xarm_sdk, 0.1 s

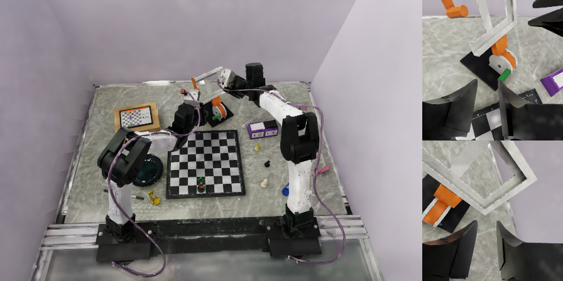R 581 -111 163, 65 58 -49, 75 -35 56, 31. L 473 20 126, 89 -38 -26, -33 -92 22, 33. Camera -173 22 953, 52 -4 -86, -4 -100 2
right.set_servo_cartesian([580.6, -111.3, 163.1, 131.2, -41.4, 101.6])
right.set_gripper_position(308)
left.set_servo_cartesian([473.0, 20.1, 126.1, 139.8, -69.8, 18.9])
left.set_gripper_position(326)

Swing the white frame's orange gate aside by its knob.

right.set_servo_cartesian([582.4, -113.4, 164.6, 143.5, -50.4, 82.3])
right.set_gripper_position(302)
left.set_servo_cartesian([481.6, 28.5, 151.3, 168.9, -82.3, -1.6])
left.set_gripper_position(385)
